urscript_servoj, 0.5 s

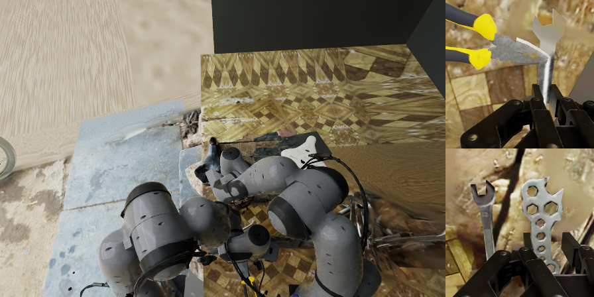R joints 36 28 -1 -123 1 151 101, 459 24 14, 0 0 -100, 92 40 0, 42. L joints -44 13 -20 -154 16 166 -19, 151 -71 13, 0 0 -100, 88 48 -1, 16. Camera -86 19 1214, 55 4 -83, 4 -100 -2
servoj([0.6353, 0.4940, -0.0121, -2.1508, 0.0124, 2.6400, 1.7548]) # right
rq_move(135) # right
servoj([-0.7720, 0.2213, -0.3493, -2.6904, 0.2840, 2.8927, -0.3402]) # left
rq_move(208) # left

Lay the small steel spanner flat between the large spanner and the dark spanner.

servoj([0.6304, 0.3917, -0.0188, -2.1777, 0.0123, 2.5644, 1.7481]) # right
rq_move(134) # right
servoj([-0.7283, 0.2077, -0.3725, -2.6997, 0.2737, 2.8818, -0.1861]) # left
rq_move(255) # left
